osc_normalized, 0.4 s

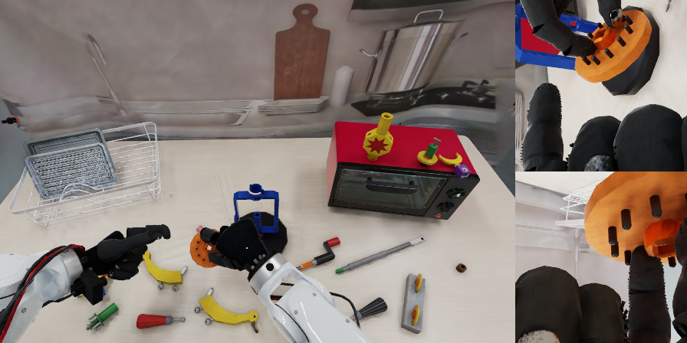R 400 114 139, 5 79 -61, -89 -24 -40, 18, tips -2 -143 190, 4 -169 185, -4 -127 90, 6 -125 86, 10 -127 69. L 383 193 213, 14 -97 20, 56 -8 -82, 31, tips -28 141 189, -22 173 183, -11 134 94, -1 132 79, 10 126 67. Camera 95 -10 697, 69 2 -72, 0 -100 -3

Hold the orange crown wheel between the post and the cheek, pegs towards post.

[0.060, 0.136, 0.039, 0.035, -0.051, -0.049, 1.00, 0.000, 0.000, 0.000, 0.000, 0.000, 0.000, 0.000, 0.000, 0.000, 0.000, 0.000, 0.000, 0.000, 0.000, 0.000, 0.026, 0.114, 0.033, 0.016, -0.006, 0.072, 0.34, 0.000, 0.000, 0.000, 0.000, 0.000, 0.000, 0.000, 0.000, 0.000, 0.000, 0.000, 0.000, 0.000, 0.000, 0.000]
